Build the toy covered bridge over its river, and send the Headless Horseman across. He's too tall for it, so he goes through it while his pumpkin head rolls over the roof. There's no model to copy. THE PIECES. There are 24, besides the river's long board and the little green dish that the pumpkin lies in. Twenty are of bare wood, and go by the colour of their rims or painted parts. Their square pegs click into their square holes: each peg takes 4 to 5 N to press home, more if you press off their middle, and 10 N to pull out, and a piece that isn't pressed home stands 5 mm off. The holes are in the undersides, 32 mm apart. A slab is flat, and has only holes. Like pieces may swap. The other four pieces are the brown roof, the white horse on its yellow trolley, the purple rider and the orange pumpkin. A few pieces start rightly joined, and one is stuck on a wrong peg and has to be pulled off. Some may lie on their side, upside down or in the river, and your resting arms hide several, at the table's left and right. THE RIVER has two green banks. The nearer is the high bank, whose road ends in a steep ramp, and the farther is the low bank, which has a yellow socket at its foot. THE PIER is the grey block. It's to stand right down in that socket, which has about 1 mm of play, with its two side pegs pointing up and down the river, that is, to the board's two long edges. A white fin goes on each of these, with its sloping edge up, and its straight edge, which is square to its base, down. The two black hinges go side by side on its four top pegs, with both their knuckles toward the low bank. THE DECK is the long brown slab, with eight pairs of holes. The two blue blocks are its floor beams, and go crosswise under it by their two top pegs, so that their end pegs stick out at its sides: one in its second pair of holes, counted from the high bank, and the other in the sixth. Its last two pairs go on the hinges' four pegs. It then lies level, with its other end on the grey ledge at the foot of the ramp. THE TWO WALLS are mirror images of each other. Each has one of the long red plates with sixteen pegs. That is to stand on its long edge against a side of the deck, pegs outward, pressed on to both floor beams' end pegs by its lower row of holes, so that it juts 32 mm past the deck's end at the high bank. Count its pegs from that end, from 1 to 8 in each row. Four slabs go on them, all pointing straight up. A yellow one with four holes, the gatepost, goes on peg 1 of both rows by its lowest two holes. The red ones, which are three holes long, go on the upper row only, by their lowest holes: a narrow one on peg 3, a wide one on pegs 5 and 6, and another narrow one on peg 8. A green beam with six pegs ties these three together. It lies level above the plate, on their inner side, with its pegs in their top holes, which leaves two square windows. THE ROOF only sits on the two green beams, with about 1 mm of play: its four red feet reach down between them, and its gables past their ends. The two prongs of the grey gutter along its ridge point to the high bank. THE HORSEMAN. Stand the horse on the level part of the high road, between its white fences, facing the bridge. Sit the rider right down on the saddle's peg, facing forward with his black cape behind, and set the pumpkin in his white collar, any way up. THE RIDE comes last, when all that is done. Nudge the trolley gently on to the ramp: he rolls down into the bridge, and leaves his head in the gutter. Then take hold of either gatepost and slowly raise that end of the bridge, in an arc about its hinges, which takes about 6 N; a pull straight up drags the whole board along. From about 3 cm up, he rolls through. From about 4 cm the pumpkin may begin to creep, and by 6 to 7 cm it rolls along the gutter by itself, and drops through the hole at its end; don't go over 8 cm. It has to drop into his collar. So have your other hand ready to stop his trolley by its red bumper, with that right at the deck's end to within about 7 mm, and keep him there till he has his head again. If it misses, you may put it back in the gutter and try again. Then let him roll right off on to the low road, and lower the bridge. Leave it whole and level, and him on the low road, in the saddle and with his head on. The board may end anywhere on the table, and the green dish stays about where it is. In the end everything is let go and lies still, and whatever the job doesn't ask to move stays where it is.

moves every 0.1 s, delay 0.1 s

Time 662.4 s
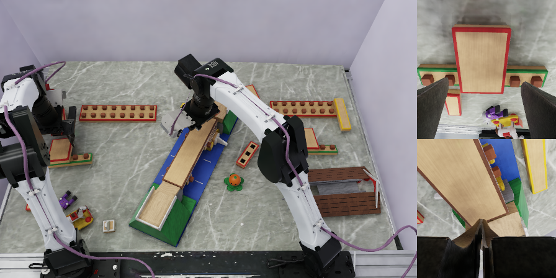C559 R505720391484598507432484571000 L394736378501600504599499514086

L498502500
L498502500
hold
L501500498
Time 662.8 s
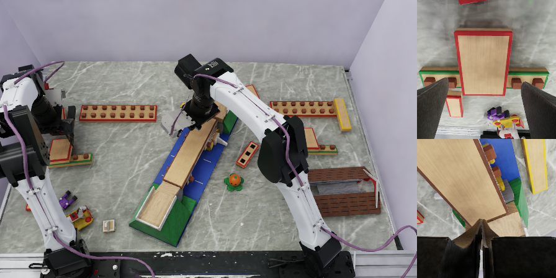C559 R505720391484598507432484571000 L393736379501600504599498513086

L502499497
L501499497
L501500498
hold
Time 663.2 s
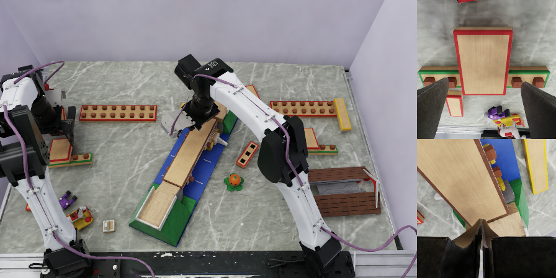C559 R505720391484598507432484571000 L393736379502600503599498513086

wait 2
L500506500
L500511500
L500514500
L500515500
L500516498
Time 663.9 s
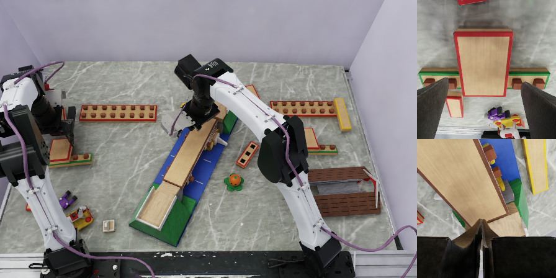C559 R505720391484598507432484571000 L393737379502600503599498513086

L500516498
L500516498
L500517499
L500518499
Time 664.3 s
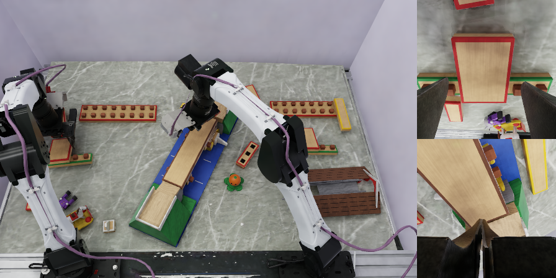C559 R505720391484598507432484571000 L393740379502600503599498513086

L500515498
L500512498
L500509498
L500507499
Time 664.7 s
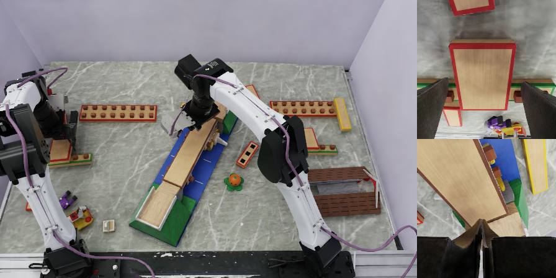C559 R505720391484598507432484571000 L393742379502600503599498513086

L500507498
L500507497
L500507497
L500505498
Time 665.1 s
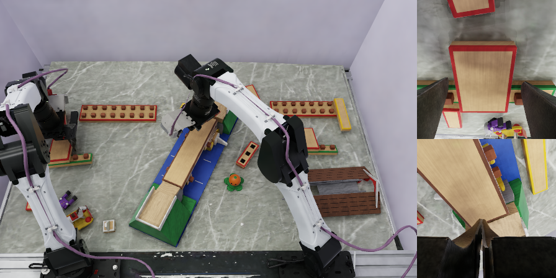C559 R505720391484598507432484571000 L393743378502600503599498513086

L499502500
hold
hold
hold
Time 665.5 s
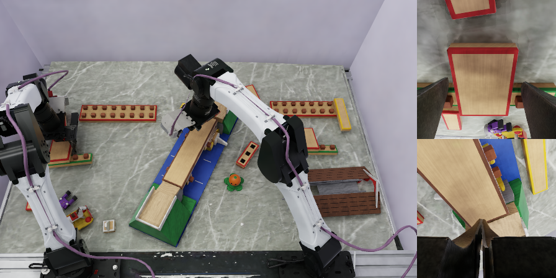C559 R505720391484598507432484571000 L393744378502600503599498513086

hold
L500499500499500500460
L500499500499500500460
L500499500499500500460
L500499500500500500460
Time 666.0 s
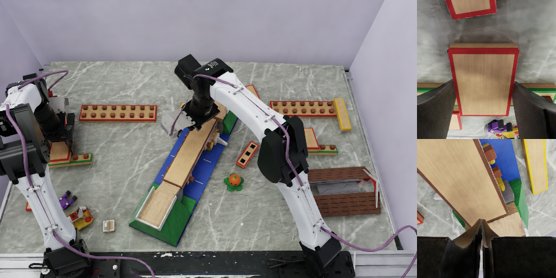C559 R505720391484598507432484571000 L393744378502600503599498513064

L500499500500500500460
L500499500500500500460
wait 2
L500494500
L500489500
L500483501
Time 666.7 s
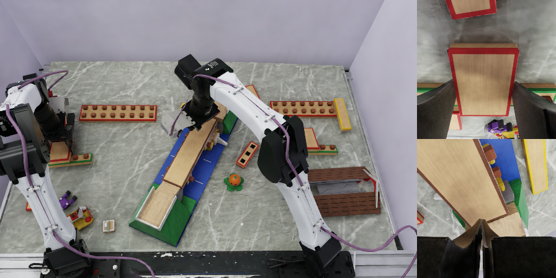C559 R505720391484598507432484571000 L393744378502600503599498513064

L500478501
L500477501
L500477500
L500480500
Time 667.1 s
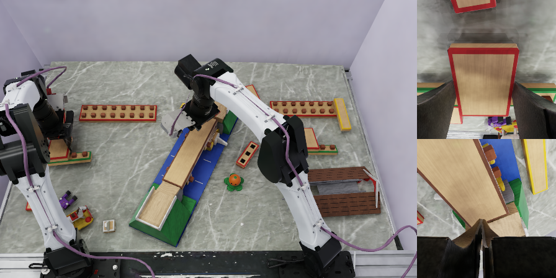C559 R505720391484598507432484571000 L393740378503600501599497513064

L500483501
L499485502
L499486503503500501490
L499486504503500502490
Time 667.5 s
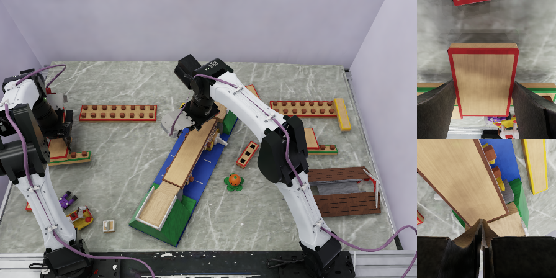C559 R505720391484598507432484571000 L393739378503600500599497513064

L499487504503500502490
L499488503503500502490
L499489502503499501490
L499490502503499501490
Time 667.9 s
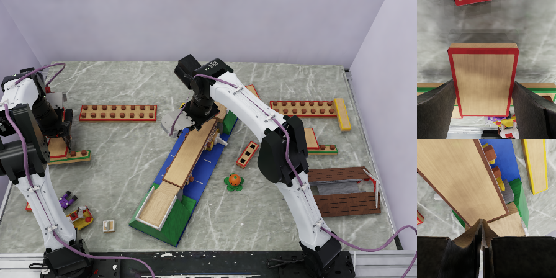C559 R505720391484598507432484571000 L393738378503600501599497513064

L499492502
L500497501
hold
L500502500
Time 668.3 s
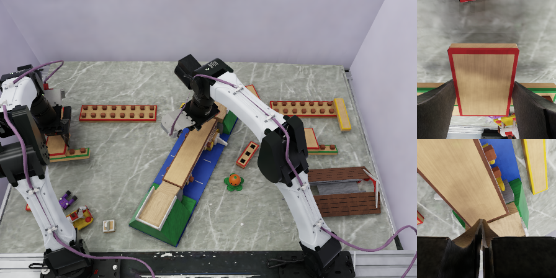C559 R505720391484598507432484571000 L393736379502600503599498513064

L500502499
L501502499
L500502499
L500502499
L500502499
L500502499
L500502499
L500502499
L500502499
L500502499
L500502499
L500502499
L511498506501500501490
L522494514503500502490
L533494521505500502490
L542494528507502503490
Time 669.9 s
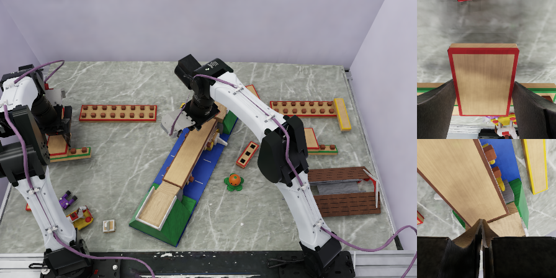C559 R505720391484598507432484571000 L396736380502600503599498514064

L545493532509502503490
L543493533510502503490
L540492533511502503490
L540492534512502503490
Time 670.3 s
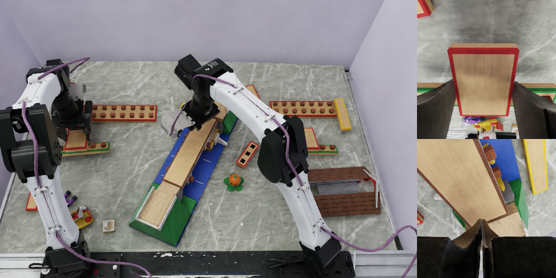C559 R505720391484598507432484571000 L411736386501600507599498510064

L528492529510501502490
L530492530510501502490
L531492531510501501490
L538495533511502501490
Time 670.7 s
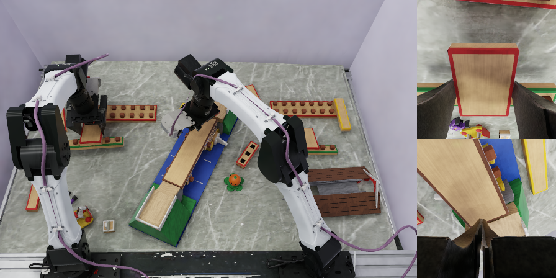C559 R505720391484598507432484571000 L419734392500599514600499509064

L533498527509503501490
L533502527508503501490
L529503527507502500490
L528503530508502500490
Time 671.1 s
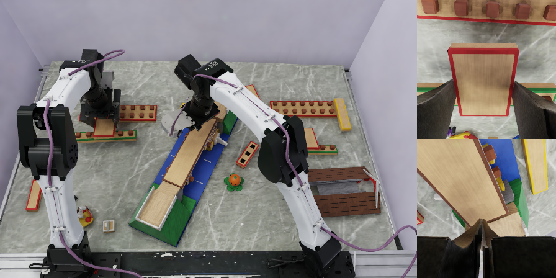C559 R505720391484598507432484571000 L429732397500598520600498506064

L529504528507502500490
L525504524506502500490
L520508520505502501490
L515511517504502501490
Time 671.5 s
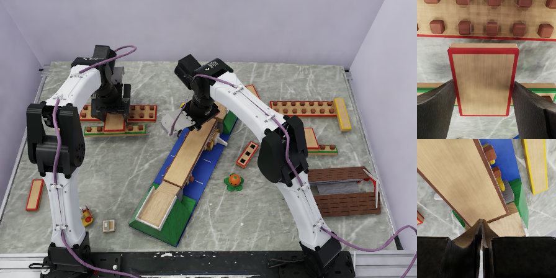C559 R505720391484598507432484571000 L436732402502597524600497504064

L513513514504502501490
L512513514503502501490
L512513513503502501490
L513515512503503501490
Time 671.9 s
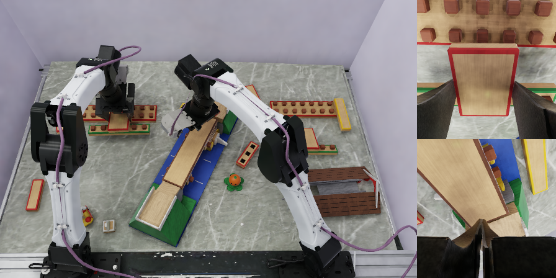C559 R505720391484598507432484571000 L438734403502597525600497503064

L513515512503503501490
L511512511503502501490
L509511509502502501490
L506511508
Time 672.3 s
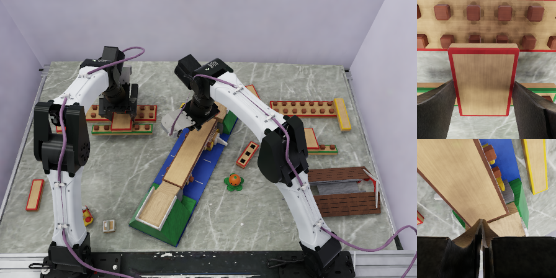C559 R505720391484598507432484571000 L440735404502597526600497502064

L505511508
L506510508
L506510508
L505507507
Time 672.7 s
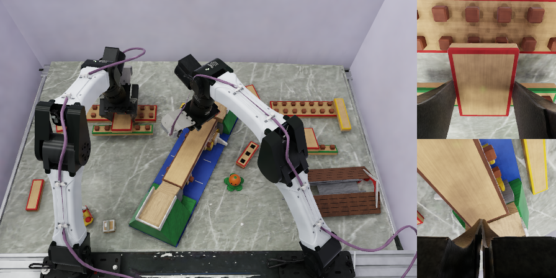C559 R505720391484598507432484571000 L440737405502597525600498501064

L504503506
L502498505
L500497504
L499497502
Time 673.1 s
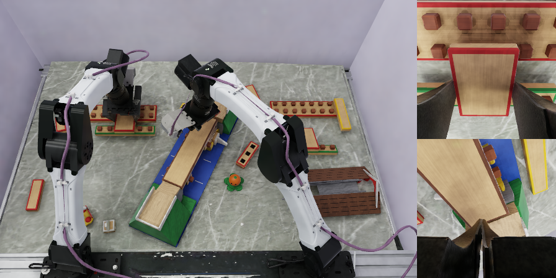C559 R505720391484598507432484571000 L441738406502596526600498500064

L500498501
L499498500
hold
hold
hold
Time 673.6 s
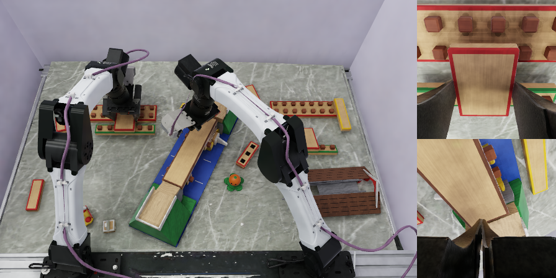C559 R505720391484598507432484571000 L441738406502596527600498500064

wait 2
L498501499
L496503499
L496504499
L496504499
L496504498
L497504498
L497504498
L498504497
L498504496
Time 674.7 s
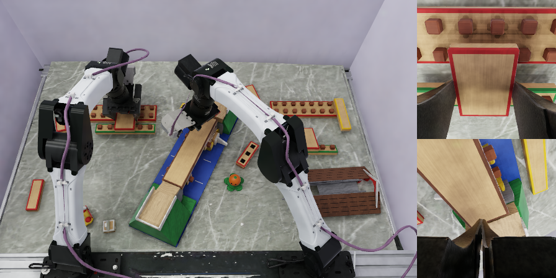C559 R505720391484598507432484571000 L442738407502596528600498500064

L498504496
L499501498
hold
L499498501
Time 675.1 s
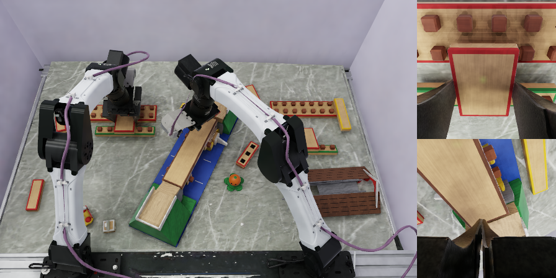C559 R505720391484598507432484571000 L441739406502596527600498500064

L500498501
L500498501
L501498501
L501498501
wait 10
L500499501
L500500501
hold
L500501501
L500502501
L500503501
L500504501
L500506500
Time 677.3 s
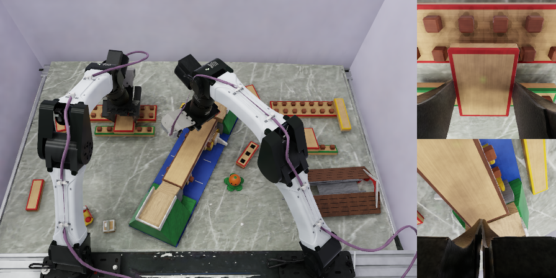C559 R505720391484598507432484571000 L441739406502596527600498500064

L500506500
L500506499
L500506498
L500506497
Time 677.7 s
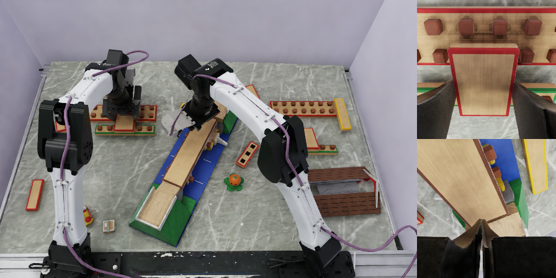C559 R505720391484598507432484571000 L441739407502596528600498500064

L500506497
L500506497
L500506496
L500505497
L500503498
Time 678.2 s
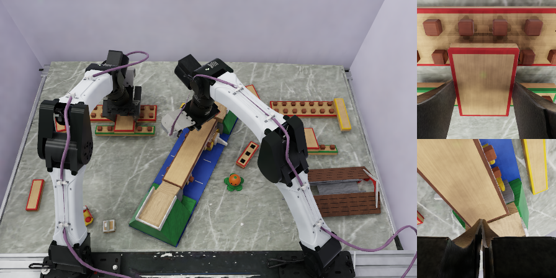C559 R505720391484598507432484571000 L441740406502596528600498500064

L500503498
L500503498
L500503498
L500503498
L500503498
L500503498
L499503498
L499502496
L499501493497499500490
L499502491496499500490
L499503489495499501490
L498503486494500501490
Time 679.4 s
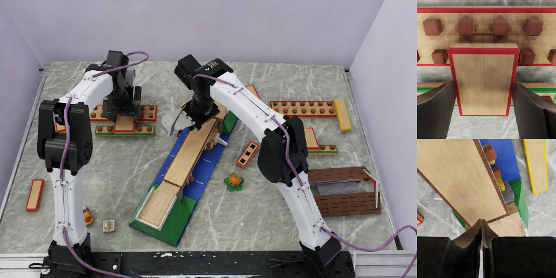C559 R505720391484598507432484571000 L441740406502596528600498500064

L498504484493500501490
L497504482492499501490
L498505480491499501490
L498505484493499501490
L499504487494500500490
L499504490496500500490
L500504493497500500490
L500504496499500500490
L500504497
L500504497
L500504497
L500504497
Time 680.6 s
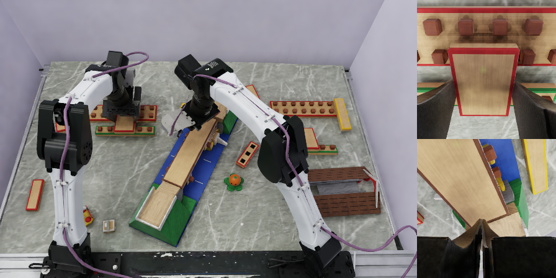C559 R505720391484598507432484571000 L441740406502596529600498500064

L499504497
L500503497
L500504497
L500503497
L499503497
L500503497
L500503497
L500499499499500500490
L500494501500500500490
L500494500
L500495498498499500490
L500495498
L500495499
L500495499
L500495499
L500494501
L501494503
L501495503
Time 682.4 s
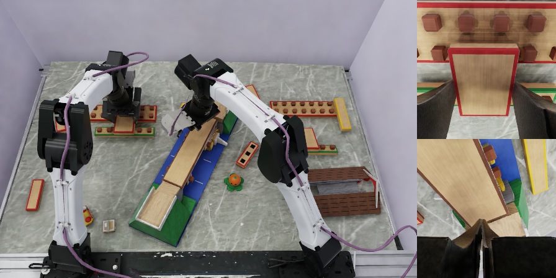C559 R505720391484598507432484571000 L441740405501597525600498500064

L501496505
L501497506
L500497506
L501497506
L501497505
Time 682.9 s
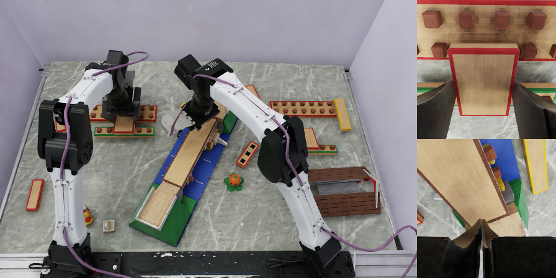C559 R505720391484598507432484571000 L441739405501597525600498501064

L501498505
L500498504
L500498503
L500499502
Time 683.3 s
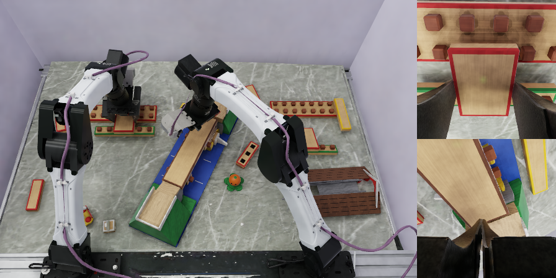C559 R505720391484598507432484571000 L441739406502596526600498501064

hold
hold
hold
hold
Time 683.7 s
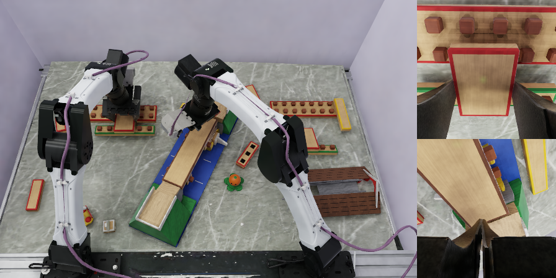C559 R505720391484598507432484571000 L441739406502596527600498501064

hold
L500500498
L500500498
L500500498
L499500497
L499501497
L499501497
L500501497
L500500497
L500499498
L500498499
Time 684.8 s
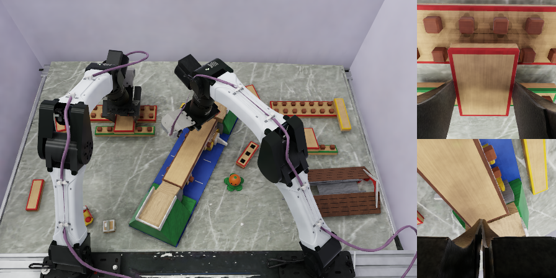C559 R505720391484598507432484571000 L441739406502596527600498501064

L500498499
L500497500
L500497500
L500497500
L500497500
L500497500
L500497500
L500497500
L500498500
hold
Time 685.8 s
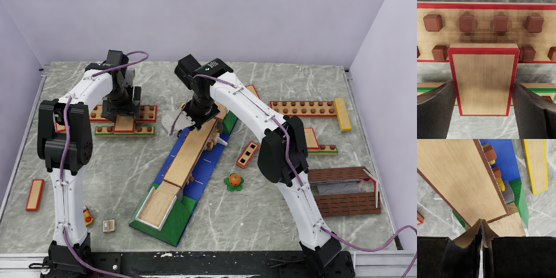C559 R505720391484598507432484571000 L441739406502596527600498501064

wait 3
L500503500
L500505500
L500505500
L500506500
L500505501
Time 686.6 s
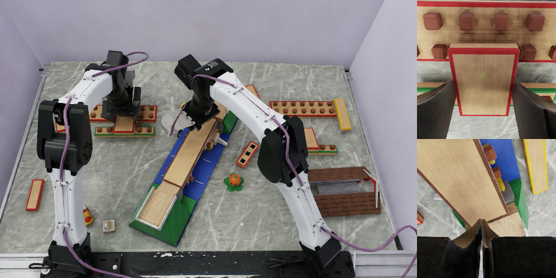C559 R505720391484598507432484571000 L441739405502596526600498501064

L500505502
L500505502
L500506502
L500506501
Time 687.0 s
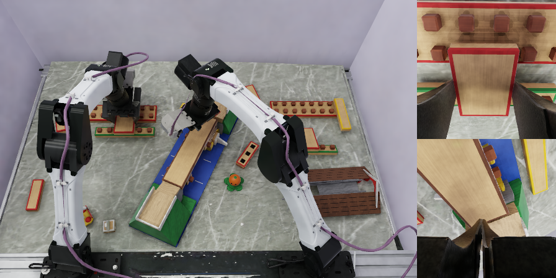C559 R505720391484598507432484571000 L441740405502596527600498501064

L500505500
L500505500
L500504500
L500504500
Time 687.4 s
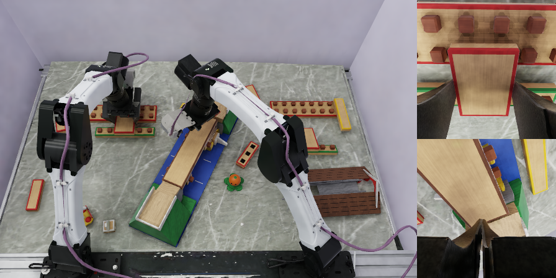C559 R505720391484598507432484571000 L441740405502596527600498501064

L500504500
L500504500
L500504500
L500503500
L500503500
L500503500
L500503500
L500503500
L500503500
L500503500
L500503500
L500503500
L500503500
L500503500
L500503500
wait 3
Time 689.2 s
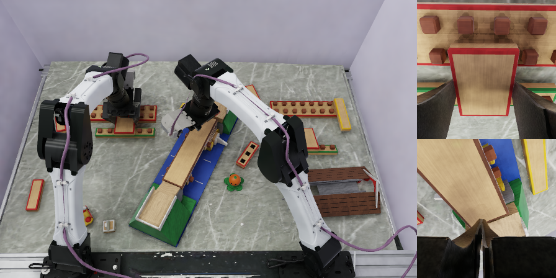C559 R505720391484598507432484571000 L441741405502596527600498501064

hold
L500500500500500500515
L500500500500500500515
L500500500500500500515
hold
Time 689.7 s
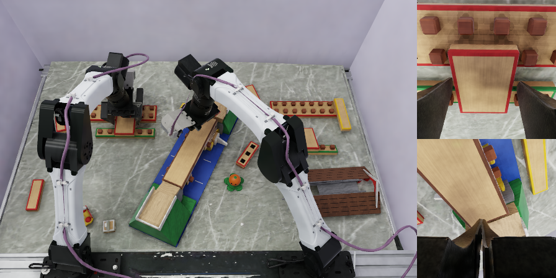C559 R505720391484598507432484571000 L441741406502596527600498501078

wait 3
L499489493498500500500
L498478486495500501500
L500463484495501501500
L501449487497502501500
